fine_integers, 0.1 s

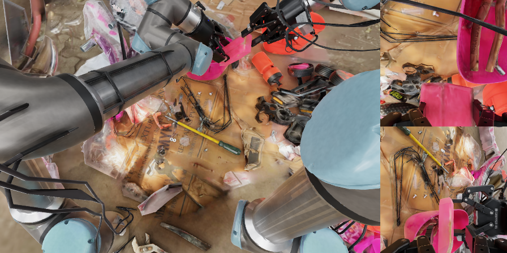R 600 -169 283, 0 71 -71, 0 71 71, 50. L 597 -111 224, 0 -71 -71, 100 -1 0, 65. Camera 84 -6 764, 39 4 -92, 2 -100 -3
60039,-16876,28307,23,-29022,-12015,5001,59687,-11080,22363,17653,17541,-7293,6533

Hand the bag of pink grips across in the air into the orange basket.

60044,-16252,27238,1,-29000,-12024,5007,59692,-11092,22338,17662,17528,-7297,2599
